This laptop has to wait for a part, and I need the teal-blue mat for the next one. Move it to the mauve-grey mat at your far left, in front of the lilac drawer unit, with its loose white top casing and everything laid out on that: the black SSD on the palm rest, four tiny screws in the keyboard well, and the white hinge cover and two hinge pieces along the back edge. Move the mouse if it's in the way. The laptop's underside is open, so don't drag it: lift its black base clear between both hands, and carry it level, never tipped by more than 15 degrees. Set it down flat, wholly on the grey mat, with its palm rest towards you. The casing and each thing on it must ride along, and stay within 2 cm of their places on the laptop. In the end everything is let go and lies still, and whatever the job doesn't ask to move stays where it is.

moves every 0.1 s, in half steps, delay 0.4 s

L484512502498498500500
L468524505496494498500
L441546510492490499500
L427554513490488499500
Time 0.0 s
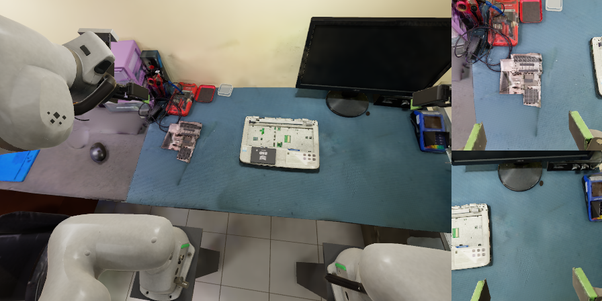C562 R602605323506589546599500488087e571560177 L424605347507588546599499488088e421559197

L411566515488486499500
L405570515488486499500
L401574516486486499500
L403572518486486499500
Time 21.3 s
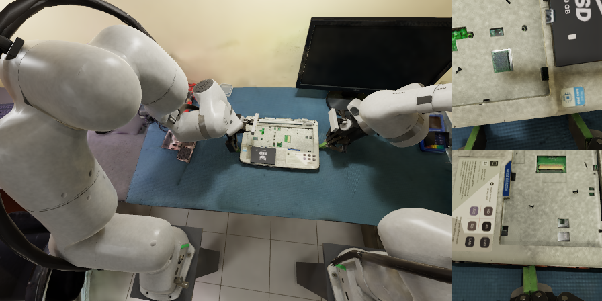C562 R572697348444583500500500600000e629558271 L492701361526597496483500402088e438548304

R480500502 L516490496
R476498504 L520488496
R472496505500500504500 L524486496498500496500
R468492505 L528484495
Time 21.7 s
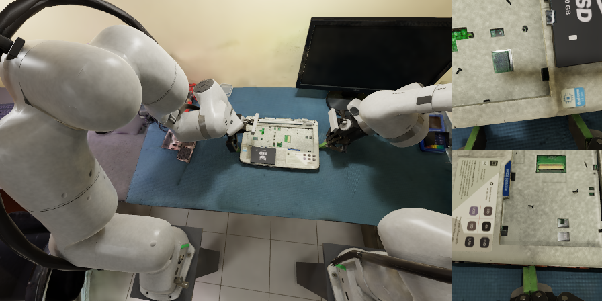C562 R573697348444583500500500600000e629558271 L492701361526597496483500401088e438548304

R464490504501500506500 L532482495
R462486504501498508500 L537480492
R460484502501498508500 L537478490
R458482500499498508500 L539478490500500496500
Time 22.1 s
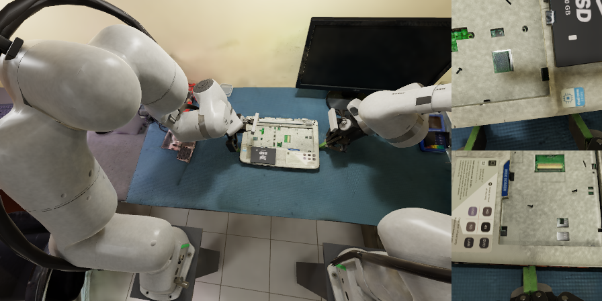C562 R572697349444583500501500600000e629558271 L492700361526596496483500401088e438547304

R456482500499498506500 L537478490
R458482500499498506500 L539480490
R458484500499498506500 L539482492
R458488498499500506500 L539486490
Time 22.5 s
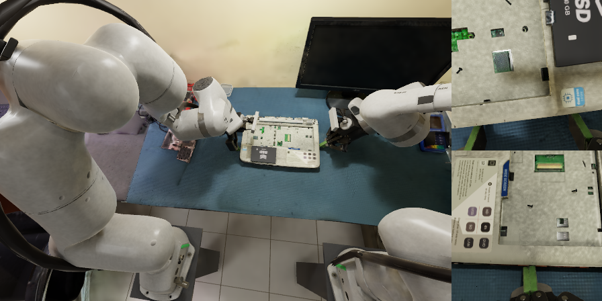C562 R573695349444583501501499600000e629557270 L492698361526596496484500401088e437547303

R458492498499500506500 L539488490
R458492498499498506500 L539486492
R458492500499498506500 L539486492
R458492500499498506500 L539486492
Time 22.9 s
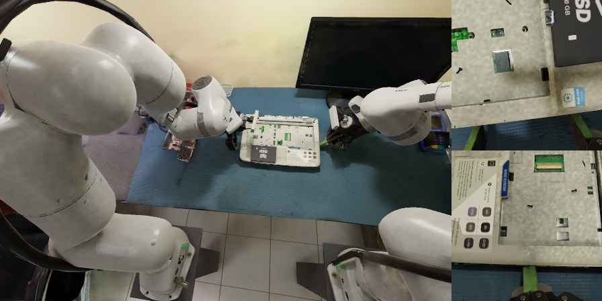C562 R572694349444583501501500600000e629557270 L492697361526596496484500401088e437546301

R458492500499498506500 L539486492
R458492500499498506500 L539488492
R454482501499498506500 L533476493
R450470501499498506500 L529466493
R438464500499498508500 L517460492
R432466499499498508500 L509464491
R416472500499498508500 L493470495
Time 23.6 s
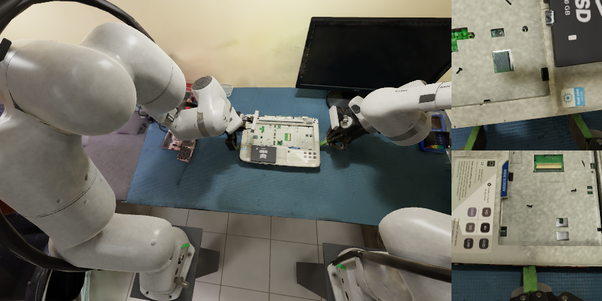C562 R572694349444583501501500600000e628556269 L492697361526596496484500401088e437545301

R408472505499500506500 L486470497497500494500
R396476506499500506500 L474474497
R388480503499498506500 L467476495
R382484504499498508500 L459482496
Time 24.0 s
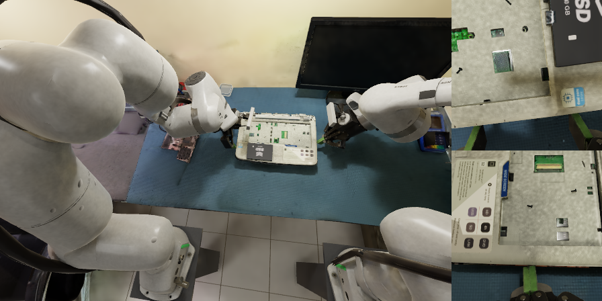C562 R568689350443582501501500600000e626554268 L487692361526596496484500401088e435543297

R380486504501500508500 L458484498500500496500
R378488504501500508500 L455488496
R380490502499500508500 L457490494
R380490502499500508500 L455490494
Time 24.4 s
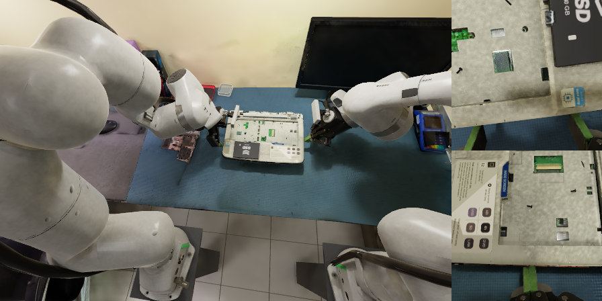C562 R554686351443582500501500600000e623553272 L473689362527596496484500401088e431540292

R380490506499500508500 L456492498496500496500
R380490504499500508500 L455492494
R380488502499498508500 L455492494
R379488500499500508500 L455492494498500496500
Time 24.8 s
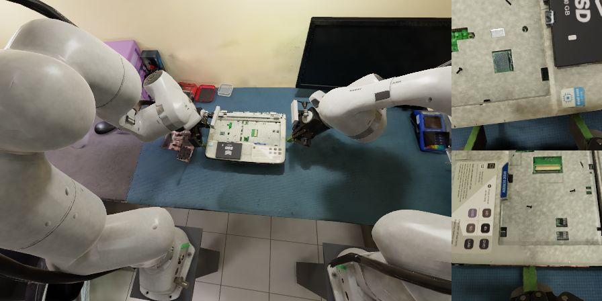C562 R537685352442581501501500600000e618555279 L456689363527596497485501401088e427538289

R381490500499500508500 L457494492
R381490500501500508500 L455494492
R379490498499500506500 L455492492
R379488498499500506500 L455492492496500496500
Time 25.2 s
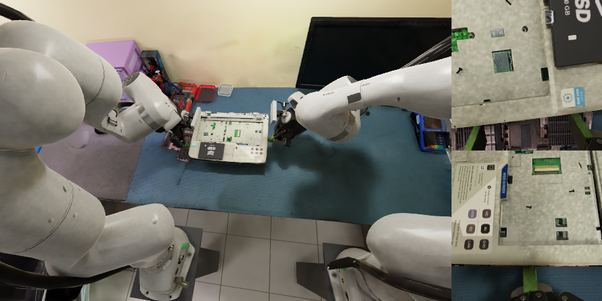C562 R520685353440580501502500600000e612557287 L439689363527596497486501401088e423538288

R381488498501498506500 L455494492496500496500
R381488498501500508500 L457496492495500494500
R383488495499500508500 L457498492495500494500
R381488496499500508500 L457498490495500494500
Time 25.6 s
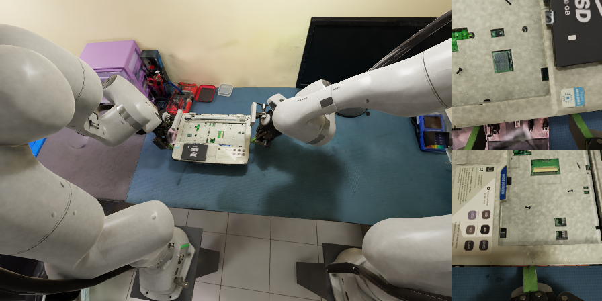C562 R500685353439579501502500600000e602560295 L419689363526596498486502401088e418538288

R381486496501500506500 L455496490495500494500
R383488493 L457496490495500494500
R383488493501500506500 L455498490495500494500
R383488493499500508500 L457498488495500494500
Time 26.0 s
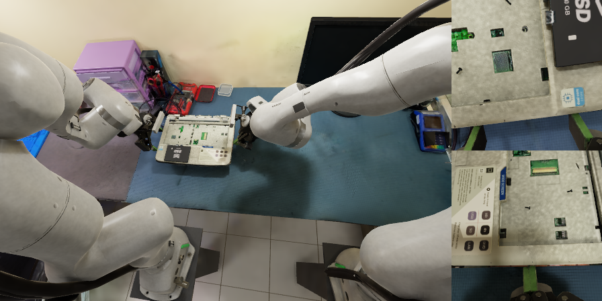C562 R485685352438578501502500600000e592562300 L404689362526597498487502401088e414539288

R383488493499500508500 L457498490495500492500
R385488493501500506500 L457496490495500492500
R385486491 L457498488495500492500
R385486491501502506500 L454498486495500494500
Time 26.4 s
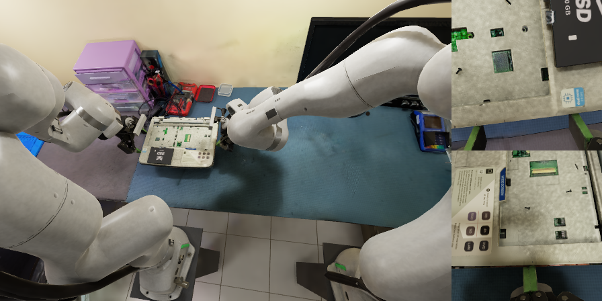C562 R466685351437577501502500600000e578565304 L384689360526597499488502401088e408540289

R385488491501502508500 L457498488495500494500
R385488491501500508500 L457498488495500492500
R386488489501500506500 L456498486495500490500
R384486487 L454498486495500492500
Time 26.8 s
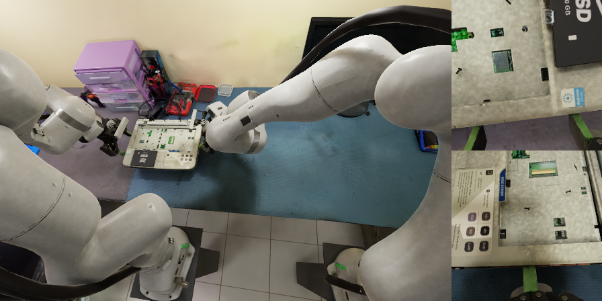C562 R450685350436577501502500600000e567568305 L369689358526597499488502401088e403543291

R386486487501502506500 L454498486495500492500
R388488489501500506500 L456498486497498492500
R388488487501500508500 L456498486497498490500
R388488487501500506500 L454498486497500492500e459520494
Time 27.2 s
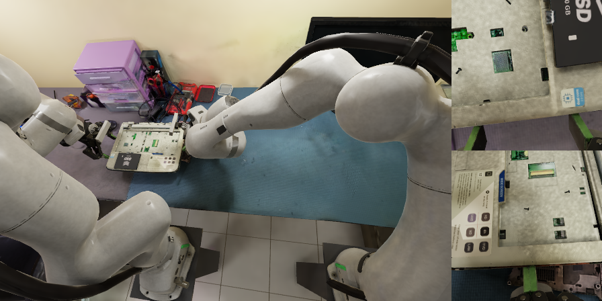C562 R433685348435576501503500600000e554573305 L352689356525597498489501401088e396546293

R388490485501502506500 L454500486495500490500e455522492
R388494485501500506500 L454506484497498490500
R388496485503500506500 L452510487497500490500
R392502484503500506500 L455512488497500492500
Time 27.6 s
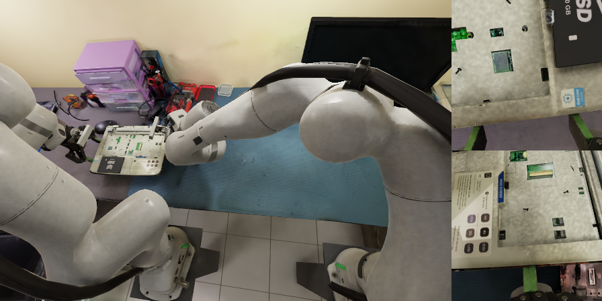C562 R416685346434575501503501600000e541578301 L334689353525597499490501401088e389550294

R392500482503502506500 L452512487497500492500
R394502480501502508500 L454514482497498490500e450536483
R400502482501500506500 L458514484497498490500e446540479
R410502485501500506500 L469514487497498490500
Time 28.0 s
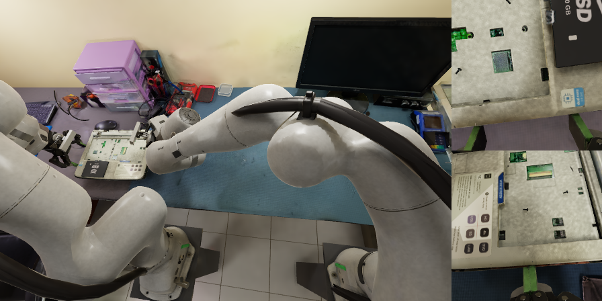C562 R398687343433574501503501600000e528586296 L317691350525597499490501400088e379557294

R418500484503502506500 L475512492497500492500
R434498486503502506500 L490510497497500490500
R442496486503500506500 L497510492497498490500e472526481
R455488488501500506500 L510504495497498490500e475514474
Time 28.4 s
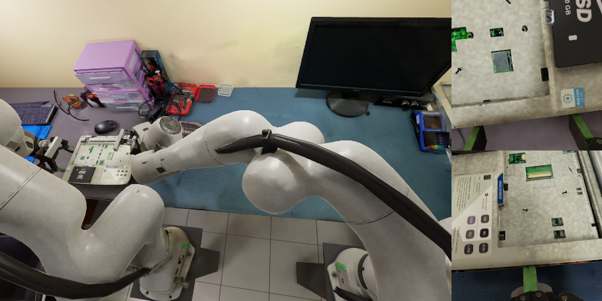C562 R382691339432574502503501600000e518599290 L300695346525597499491501400088e369565292

R463486492501500506500 L518500498499500490500
R475488490 L524502502497500492500
R483490494 L526506503497500492500
R487490493 L524504502497500492500e490504485
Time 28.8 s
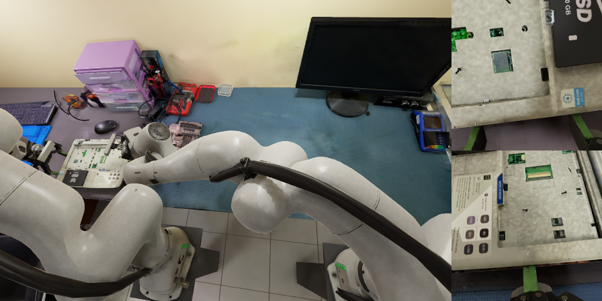C562 R373694338432573502504501600000e512610285 L292699344525597498491501400088e364572291

R487490493 L520500500497500494500e488504479
R487492493502500504500 L518496498497498494500
R489492495 L516496500
R491494495 L515498505
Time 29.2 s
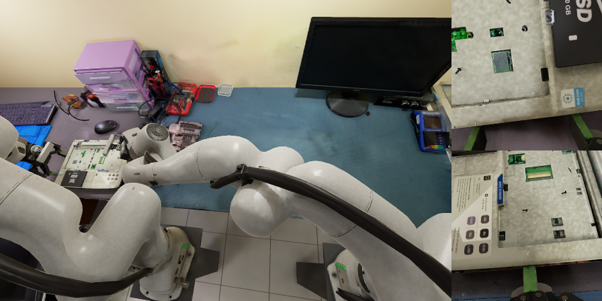C562 R372695338432573502504501600000e511613283 L290700344525597499491501400088e361574289

R491494495 L510496503
R493498495502500502500 L506496501500500498500e490502481
R498502496 L502498502e488504479
R510514497 L496500498
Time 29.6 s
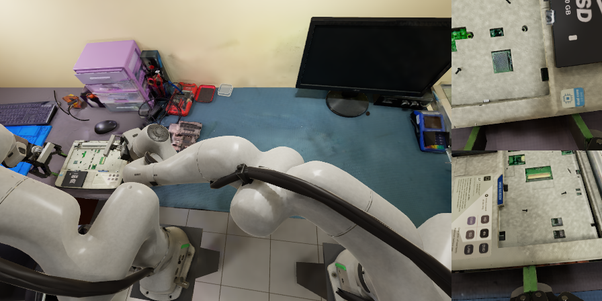C562 R372696338432573502504501600000e511613283 L290701344526597498491500400088e359575286

R514518499500500498500 L490500497
R512516497 L490498501
R506508497 L494498499
R500502496 L498498496
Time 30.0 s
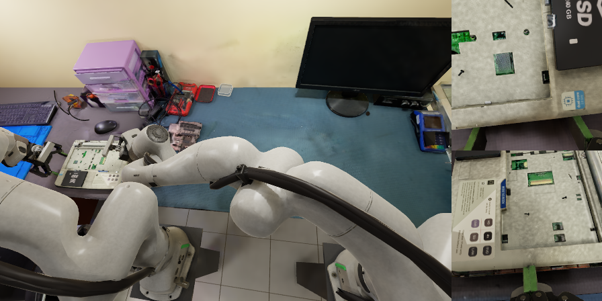C562 R371695337431572503504500600000e511613283 L291701344526596498491501400088e358576285

R502504496 L498498496
R502506498 L498496498
R502504498 L498496498
L500498498
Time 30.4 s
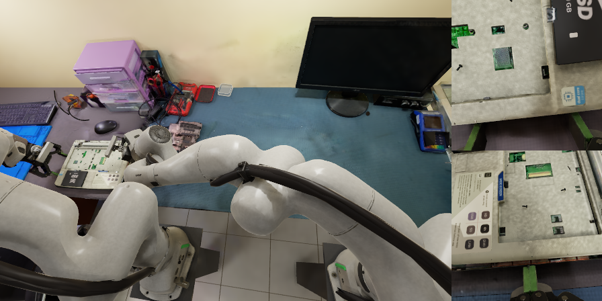C562 R372696337432573502504500600000e511612284 L289701345527596499491501400088e357578285

hold
hold
R510496501 L490492501
R520494504 L482486502
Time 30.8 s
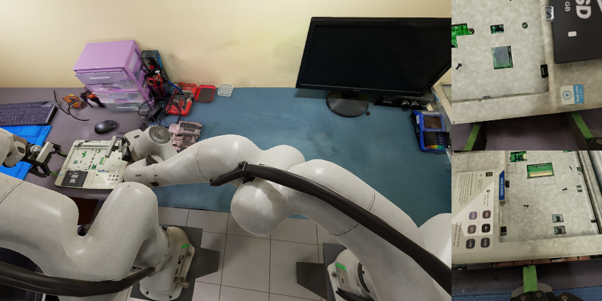C562 R373697337432573502504500600000e511612284 L289701345527596498491501400088e357578285

R529472505500500500540 L472466503
R530452503500500500540 L470456503
R524426500500500500540 L478430502
R518416500500500500540 L488416503e504478481
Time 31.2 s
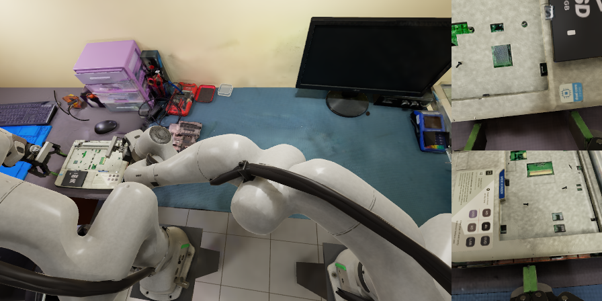C562 R374696337432573503504500600000e512610285 L288700345526596498491500400088e357578285

R508418503498500500540 L496412502e508472477
R506426503498498498540 L496420496
R502450504500498498540 L500450498
R503466506500500498540 L504466504
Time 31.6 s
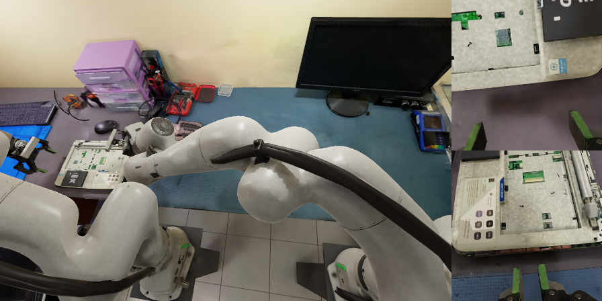C562 R379685339431573503504499600024e516597288 L283689345526597498491500400088e357577284

R502490502500502500532 L502488504
R500500500500500500523
R500504498500500500514
R498500500500500500505
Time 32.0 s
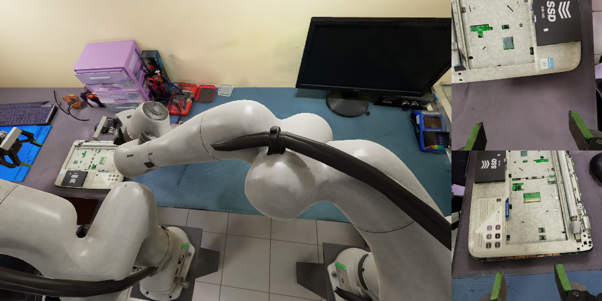C562 R380670340432573502503500600060e519587287 L282674345526597498491500400088e359572282

hold
hold
hold
hold
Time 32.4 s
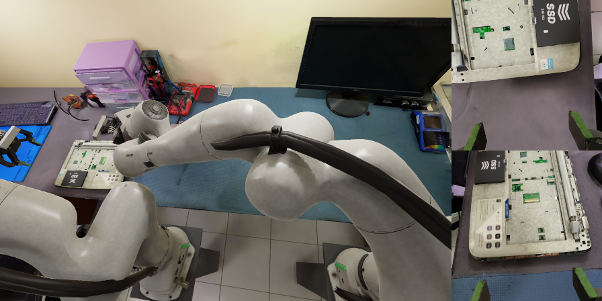C562 R380670340432573503504500600088e519586287 L282673345526596498491500400088e359572282

hold
hold
hold
hold
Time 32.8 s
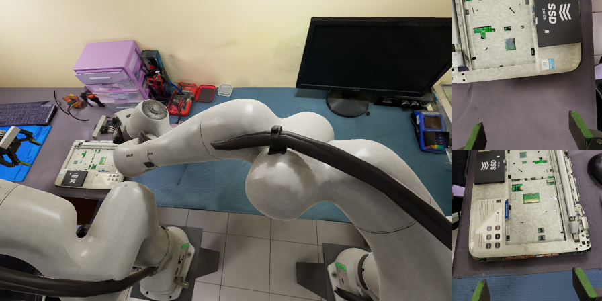C562 R380670340432573503504500600088e519587287 L282673345526596498491500400088e359572282

hold
hold
hold
hold
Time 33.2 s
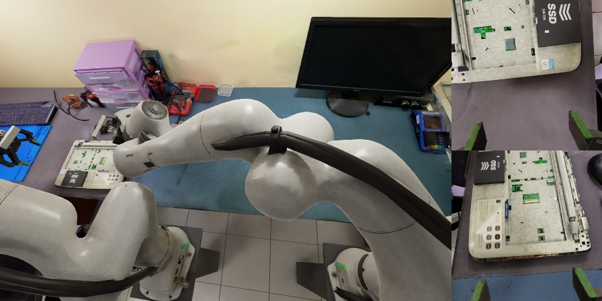C562 R380670340432573503504500600088e519587287 L282673345527596498491500400088e359572282

hold
hold
hold
hold
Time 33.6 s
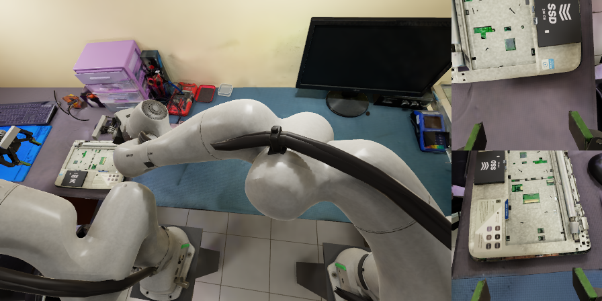C562 R380670340432573503504500600088e519587287 L282673345527596498491500400088e359572282

done
